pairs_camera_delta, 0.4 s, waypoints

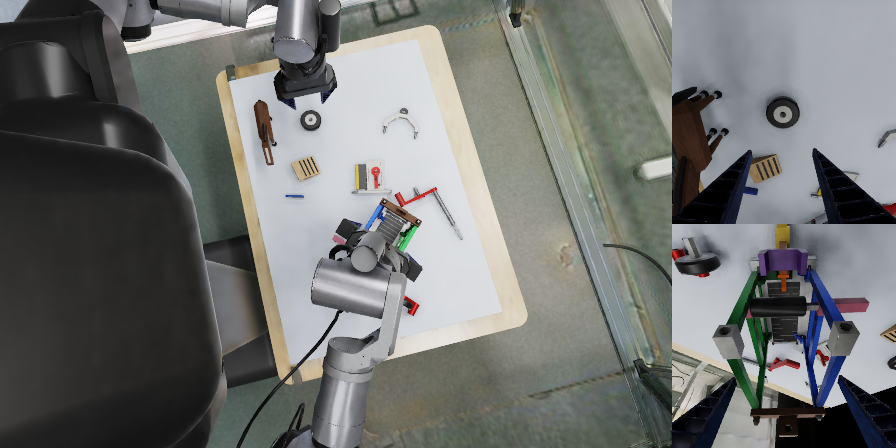R 93 35 841, 18 -12 98, -84 -53 9, 103. L -62 -272 948, -1 16 99, 97 -23 5, 61. Camera 995, 0 -17 -99

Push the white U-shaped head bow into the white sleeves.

R: position x=+1 y=+1 z=+2 rotation rx=-0.2 ry=+0.0 rz=-0.1 grip=-5 | L: position x=+0 y=+0 z=+0 rotation rx=+0.0 ry=+0.0 rz=-0.1 grip=+1
